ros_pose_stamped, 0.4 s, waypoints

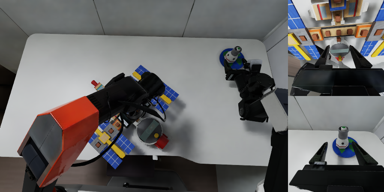R 578 -343 62, 97 12 -20, 13 -99 0, 72. L 294 61 101, 0 -1 -100, 75 -66 1, 60. Camera 178 23 690, 32 2 -95, 8 -100 0
right_pose: {position: {x: 0.5783, y: -0.3425, z: 0.0617}, orientation: {x: -0.774, y: -0.050, z: -0.630, w: 0.039}}
right_gripper: {position: 0.0720}
left_pose: {position: {x: 0.2938, y: 0.0614, z: 0.1006}, orientation: {x: 0.910, y: 0.415, z: 0.000, w: 0.004}}
left_gripper: {position: 0.0596}

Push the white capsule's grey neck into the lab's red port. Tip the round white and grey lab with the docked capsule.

right_pose: {position: {x: 0.5844, y: -0.3526, z: 0.0618}, orientation: {x: -0.766, y: -0.037, z: -0.641, w: 0.034}}
right_gripper: {position: 0.0719}
left_pose: {position: {x: 0.2939, y: 0.0607, z: 0.0904}, orientation: {x: 0.895, y: 0.447, z: 0.002, w: 0.000}}
left_gripper: {position: 0.0602}
